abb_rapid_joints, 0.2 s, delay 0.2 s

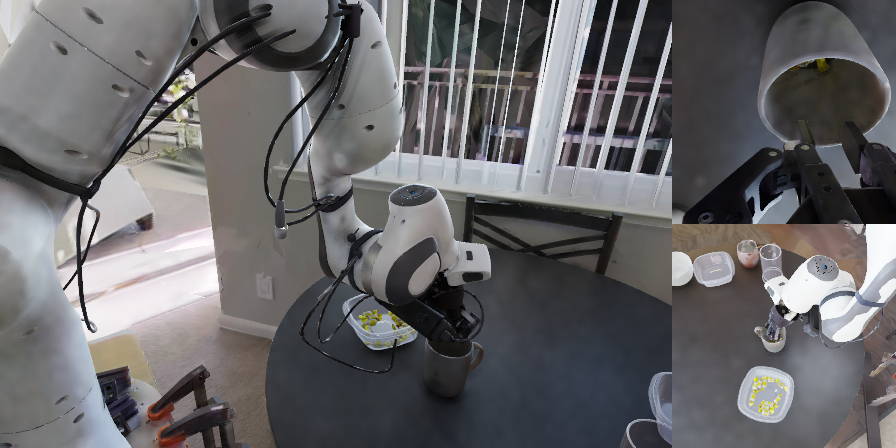R joints -8 40 1 -124 -17 188 11, 642 -46 120, 42 -1 -91, 1 100 -1, 28. Camera 55 -484 660, 52 75 -42, 83 -56 2
MoveAbsJ [-8.3,39.9,1.0,-123.6,-17.3,188.2,11.1], vmax, fine, tool0;
g_MoveTo 27.8;

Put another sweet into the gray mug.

MoveAbsJ [-11.6,31.8,10.3,-125.1,-18.3,170.9,3.9], vmax, fine, tool0;
g_MoveTo 26.7;
